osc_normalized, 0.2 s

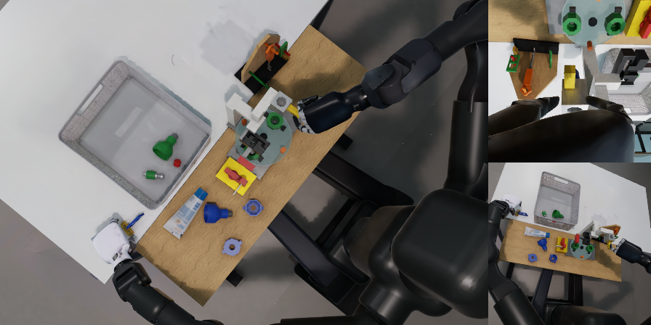R 386 -126 295, 51 1 -86, -1 100 1, 31, tips -30 95 160, -35 145 176, -32 94 110, -52 98 108, -68 101 103. L 589 382 51, -4 -10 -99, 97 -25 -1, 56, tips -7 103 161, -6 180 165, 9 105 109, 27 109 111, 48 115 108. Camera 356 140 1351, 6 -8 -99, -81 -59 0

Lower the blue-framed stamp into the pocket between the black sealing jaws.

[0.005, -0.002, 0.001, 0.000, 0.000, 0.000, -0.21, 0.000, 0.000, 0.000, 0.000, 0.000, 0.000, 0.000, 0.000, 0.000, 0.000, 0.000, 0.000, 0.000, 0.000, 0.000, 0.023, 0.017, -0.025, 0.025, -0.017, 0.010, -0.97, 0.000, 0.000, 0.000, 0.000, 0.000, 0.000, 0.000, 0.000, 0.000, 0.000, 0.000, 0.000, 0.000, 0.000, 0.000]
